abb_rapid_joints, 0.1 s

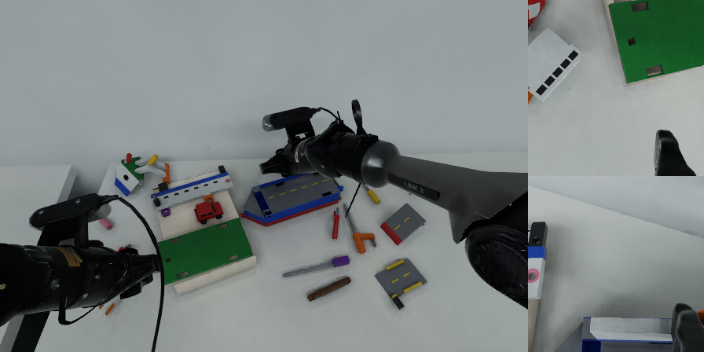R joints 33 130 -102 -19 24 25, 525 -1 108, 64 25 -73, 35 -94 -1, 18. L joints -14 63 -41 -4 44 -21, 241 220 179, 45 -14 -88, 10 -97 20, 27. Camera 37 36 585, 68 1 -73, -1 -100 -3
T_ROB_R: MoveAbsJ [33.0,130.4,-101.7,-18.6,24.0,25.2], vmax, fine, tool0;
T_ROB_R: g_MoveTo 18.0;
T_ROB_L: MoveAbsJ [-13.7,63.2,-41.2,-3.7,43.8,-21.3], vmax, fine, tool0;
T_ROB_L: g_MoveTo 27.1;

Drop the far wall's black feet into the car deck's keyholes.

T_ROB_R: MoveAbsJ [32.8,130.1,-101.7,-20.3,23.6,26.3], vmax, fine, tool0;
T_ROB_R: g_MoveTo 0.0;
T_ROB_L: MoveAbsJ [-10.5,59.2,-37.2,-2.4,40.1,-12.3], vmax, fine, tool0;
